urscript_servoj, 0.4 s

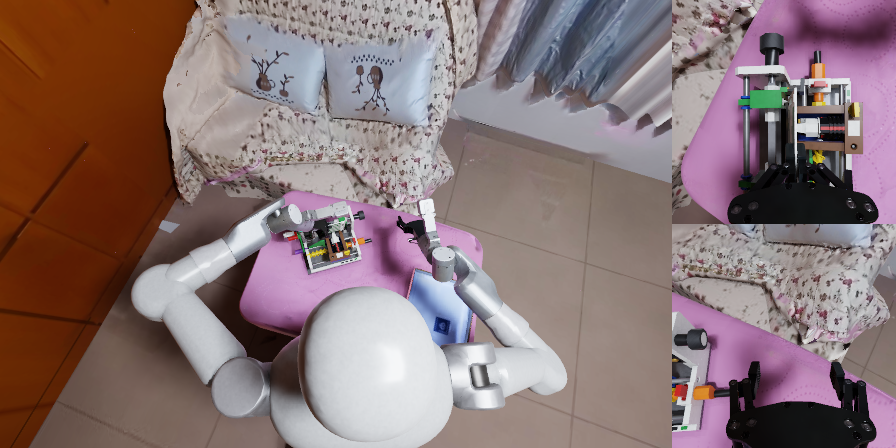R joints 2 53 -21 -125 70 38 -41, 467 -236 227, 81 10 -57, 13 -99 1, 69. L joints -86 40 101 -96 -55 41 -27, 466 46 208, 23 -46 -86, -97 -20 -15, 2. Camera 46 33 1262, 37 -1 -93, -7 -100 -2
servoj([0.0312, 0.9190, -0.3712, -2.1821, 1.2240, 0.6599, -0.7103]) # right
rq_move(3) # right
servoj([-1.5080, 0.7035, 1.7616, -1.6759, -0.9523, 0.7149, -0.4680]) # left
rq_move(249) # left

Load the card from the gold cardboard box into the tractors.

rq_move(1) # right
servoj([-1.4957, 0.6916, 1.7691, -1.6419, -0.9493, 0.6911, -0.4844]) # left
rq_move(255) # left
